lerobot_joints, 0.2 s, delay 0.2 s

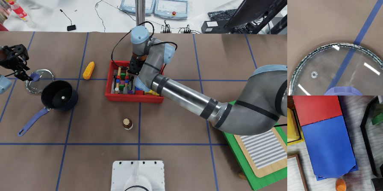R joints 40 -24 48 -77 116 -102, 620 -10 53, 0 0 -100, 31 95 0, 20. L joints -68 -103 -79 -110 -132 30, 585 633 92, 0 0 -100, -87 -49 0, 76. Camera 188 -20 788, 36 -1 -93, 0 -100 1
{"right_j1.pos": 39.7, "right_j2.pos": -24.2, "right_j3.pos": 48.0, "right_j4.pos": -76.9, "right_j5.pos": 116.1, "right_j6.pos": -102.5, "right_grip.pos": 23, "left_j1.pos": -68.1, "left_j2.pos": -102.7, "left_j3.pos": -79.1, "left_j4.pos": -110.2, "left_j5.pos": -131.9, "left_j6.pos": 30.1, "left_grip.pos": 87}

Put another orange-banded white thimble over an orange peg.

{"right_j1.pos": 39.3, "right_j2.pos": -24.1, "right_j3.pos": 46.5, "right_j4.pos": -75.3, "right_j5.pos": 115.9, "right_j6.pos": -102.2, "right_grip.pos": 0, "left_j1.pos": -68.1, "left_j2.pos": -102.7, "left_j3.pos": -79.1, "left_j4.pos": -110.2, "left_j5.pos": -131.9, "left_j6.pos": 30.1, "left_grip.pos": 87}
